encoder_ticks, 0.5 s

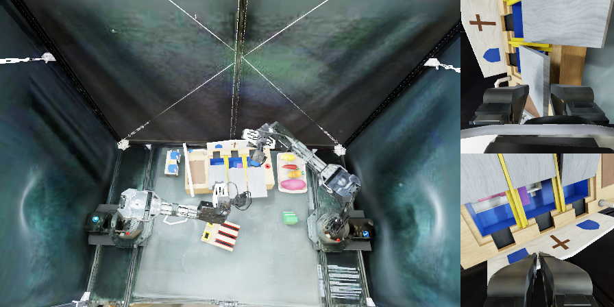R joints -46 17 -16 12 70 -127, 341 -78 207, 10 35 -93, 16 92 36, 0. L joints 0 21 5 51 79 -22, 163 66 138, 76 9 -64, -64 -4 -77, 22. Camera -198 29 1249, 43 -2 -90, 2 -100 3
1523,2240,1865,2189,2844,602,0,2044,2282,2100,2624,2949,1797,22

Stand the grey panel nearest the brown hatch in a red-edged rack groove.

1523,2240,1865,2189,2844,602,0,2066,2252,2068,2624,2963,1843,15
